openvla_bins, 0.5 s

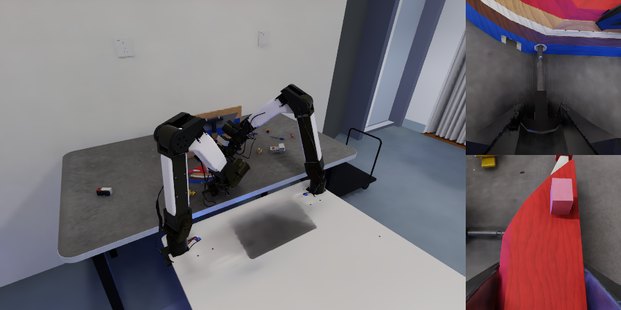R -71 55 1153, -61 79 5, -50 -43 75, 54. L -66 136 1076, -31 25 91, 86 -33 39, 30. Camera 666, 0 -87 -49

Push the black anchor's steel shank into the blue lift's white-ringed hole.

128 128 128 128 128 128 38 122 124 135 128 129 129 68
